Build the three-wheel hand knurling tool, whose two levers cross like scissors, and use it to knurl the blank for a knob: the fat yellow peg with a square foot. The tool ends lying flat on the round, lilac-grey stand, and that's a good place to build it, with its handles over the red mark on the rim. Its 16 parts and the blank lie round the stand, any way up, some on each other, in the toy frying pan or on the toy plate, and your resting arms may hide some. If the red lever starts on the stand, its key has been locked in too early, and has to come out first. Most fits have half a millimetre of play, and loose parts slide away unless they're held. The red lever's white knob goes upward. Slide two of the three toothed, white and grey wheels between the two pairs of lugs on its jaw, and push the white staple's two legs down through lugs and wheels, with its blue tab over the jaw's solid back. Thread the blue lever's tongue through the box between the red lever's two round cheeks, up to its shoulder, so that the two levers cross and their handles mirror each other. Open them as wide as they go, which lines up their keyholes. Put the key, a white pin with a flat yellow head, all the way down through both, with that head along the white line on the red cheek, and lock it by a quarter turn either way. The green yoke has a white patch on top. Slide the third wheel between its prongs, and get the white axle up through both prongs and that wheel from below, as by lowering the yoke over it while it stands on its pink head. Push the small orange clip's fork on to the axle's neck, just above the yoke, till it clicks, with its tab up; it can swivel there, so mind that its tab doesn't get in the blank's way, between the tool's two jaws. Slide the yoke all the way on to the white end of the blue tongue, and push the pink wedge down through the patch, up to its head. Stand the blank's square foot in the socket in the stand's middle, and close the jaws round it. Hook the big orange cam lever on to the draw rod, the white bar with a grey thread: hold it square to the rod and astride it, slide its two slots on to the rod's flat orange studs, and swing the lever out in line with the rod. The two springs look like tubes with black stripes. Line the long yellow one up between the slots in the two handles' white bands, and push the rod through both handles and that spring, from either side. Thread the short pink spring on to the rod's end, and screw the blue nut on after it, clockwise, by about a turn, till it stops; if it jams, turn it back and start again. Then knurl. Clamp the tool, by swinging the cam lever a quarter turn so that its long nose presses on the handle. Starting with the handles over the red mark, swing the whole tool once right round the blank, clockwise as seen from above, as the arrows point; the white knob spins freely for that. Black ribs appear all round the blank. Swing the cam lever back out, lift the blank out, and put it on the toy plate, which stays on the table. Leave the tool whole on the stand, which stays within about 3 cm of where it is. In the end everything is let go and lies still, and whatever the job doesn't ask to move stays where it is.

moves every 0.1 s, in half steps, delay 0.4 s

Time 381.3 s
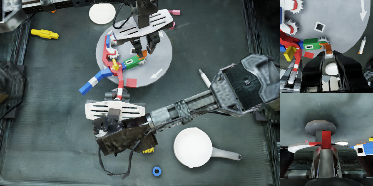C571 R485662311507569572600498492012 L502654334504599487592501539016

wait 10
L500500500500502500484
L500500500500500500484
L500500500499500498489
L498502501500500500489
L498500501500500500489
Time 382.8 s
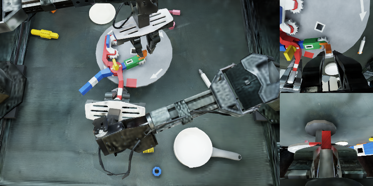C571 R485662311507569572600498492012 L502653334505599487592501539012

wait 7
L497500500
L493502498
L493502498
L492502496
L494504495
L495502496
L496502495
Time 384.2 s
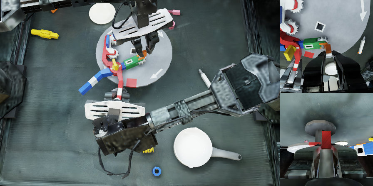C571 R485662311506569572600499492012 L502653334505599487592500540012

L496500495
L496504495
L495504496
L498500497
hold
R502500499502500499514 L502500499
R502502499502500499514 L502502499
R499480486500500500511 L504502499498502501514
R494462469 L510502500499500498509
